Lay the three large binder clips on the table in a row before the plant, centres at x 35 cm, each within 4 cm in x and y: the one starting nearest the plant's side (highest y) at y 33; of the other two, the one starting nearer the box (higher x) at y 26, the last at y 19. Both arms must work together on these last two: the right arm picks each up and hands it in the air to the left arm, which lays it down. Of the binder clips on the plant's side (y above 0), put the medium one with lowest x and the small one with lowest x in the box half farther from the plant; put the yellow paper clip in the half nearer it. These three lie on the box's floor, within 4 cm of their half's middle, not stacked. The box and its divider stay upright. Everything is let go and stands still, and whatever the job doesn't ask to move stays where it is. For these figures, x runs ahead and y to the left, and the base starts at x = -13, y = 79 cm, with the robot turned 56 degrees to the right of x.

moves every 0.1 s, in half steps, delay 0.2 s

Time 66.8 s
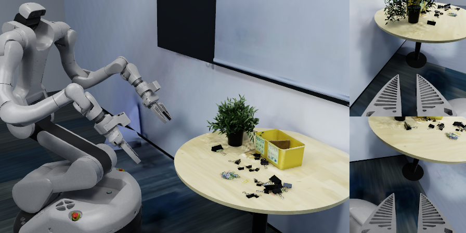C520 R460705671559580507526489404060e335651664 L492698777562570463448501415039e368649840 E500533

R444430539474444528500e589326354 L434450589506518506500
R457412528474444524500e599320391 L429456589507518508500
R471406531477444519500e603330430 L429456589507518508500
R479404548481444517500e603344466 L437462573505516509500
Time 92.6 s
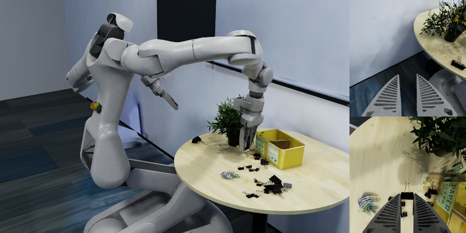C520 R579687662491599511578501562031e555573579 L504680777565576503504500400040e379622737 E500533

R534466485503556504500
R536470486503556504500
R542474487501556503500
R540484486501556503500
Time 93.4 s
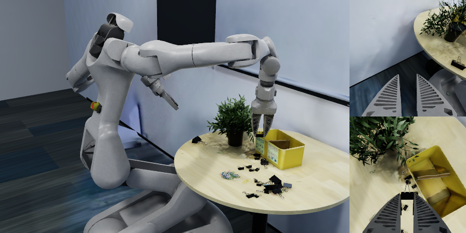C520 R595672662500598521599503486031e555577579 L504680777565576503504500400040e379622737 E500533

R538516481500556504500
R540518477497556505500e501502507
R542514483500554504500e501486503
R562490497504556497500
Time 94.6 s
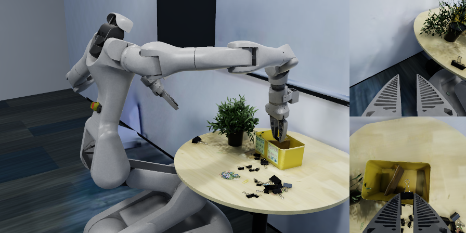C520 R613675657513597518547510412031e555581581 L504680777565576503504500400040e379622737 E500533

R506498496
R504498495
R504500497
hold
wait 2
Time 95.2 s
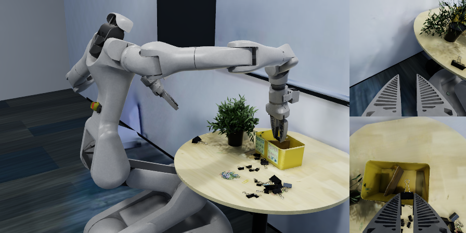C520 R614675657513597518547510412031e555582581 L504680777565576503504500400040e379622737 E500533

R504534506
R509570513
R503596521
R499604524
R498590523
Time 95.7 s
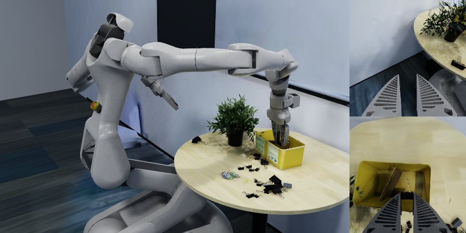C520 R616683658515597517547509412031e555585584 L504680777565576503504500400040e379622737 E500533

R498574519
R497548512
R494530508
R495516506e496518509
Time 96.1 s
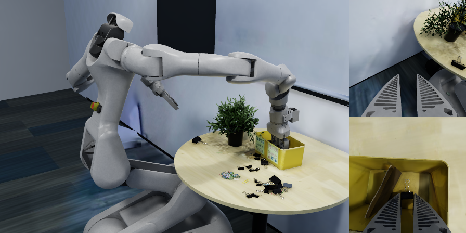C520 R618699661514597517547509412031e555593590 L504680777565576503504500400040e379622737 E500533

R496512505e497516505
R492512498500500504514
R493506496501500503507
R492502503
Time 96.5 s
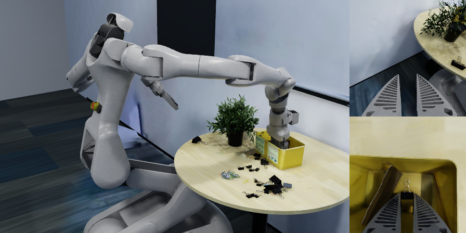C520 R618701662514597518546509412033e555596592 L504680777565576503504500400040e379622737 E500533

R494502504
R496502503
R496502503
hold
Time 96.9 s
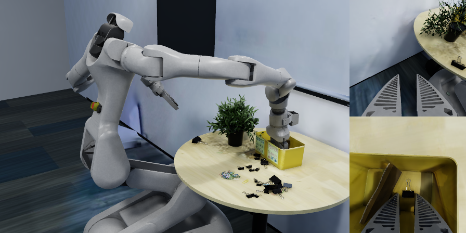C520 R618702662514597518546510412038e555596591 L504680777565576503504500400040e379622737 E500533

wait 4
R505468498
R508434497
R513410495
R515404496
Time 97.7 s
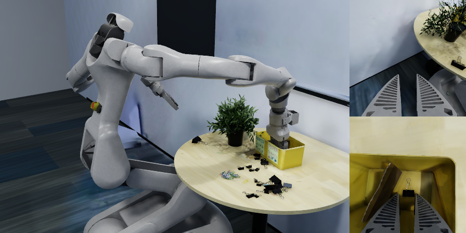C520 R617699661513597518546510412038e555595591 L504680777565576503504500400040e379622737 E500533

R518400495
R518400495
R513398495498498499500
R512398495498494499500
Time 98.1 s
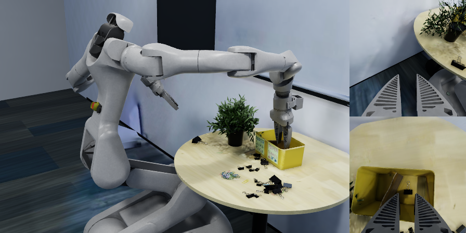C520 R620681660513597518546510412038e556586591 L504680777565576503504500400040e379622737 E500533

R478432487499472497500
R443466481497452496500
R420492472496446498500
R418498471496446498500
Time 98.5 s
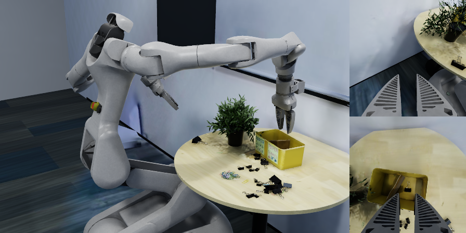C520 R618666659512597519557508418038e556579590 L504680777565576503504500400040e379622737 E500533

R416512468496444500500
R415522465495444502500e487494445
R417530470496446500500
R425532477496446498500
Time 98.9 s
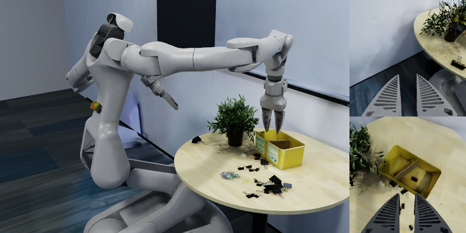C520 R603667654507598520585504447038e555579579 L504680777565576503504500400040e379622737 E500533

R428550478496446498495
R429558481496446498495
R430562484498444499500e484492461
R434564485498444499500e484494465
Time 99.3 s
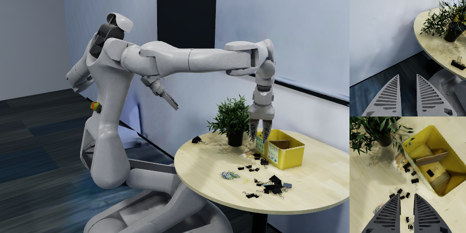C520 R589676649502598517599501484034e552580569 L504680777565576503504500400040e379622737 E500533

R448548492499450497500
R450546489498458499500
R470524492500478500500
R489504499500494500500
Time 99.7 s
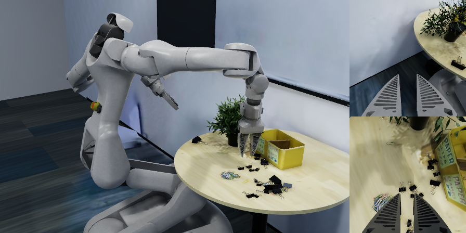C520 R576690646497599515598500521033e549580563 L504680777565576503504500400040e379622737 E500533

hold
hold
R504498497
R504498497
